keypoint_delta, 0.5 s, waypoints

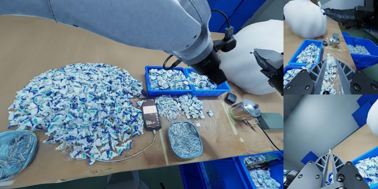R 361 136 249, -20 8 98, 74 67 9, 4. L 292 231 217, 84 55 -1, 10 -17 -98, 25. Camera 470, 13 86 49, 99 -15 0

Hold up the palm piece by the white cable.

R500500500503503501496497500 L519420577527433571526430519
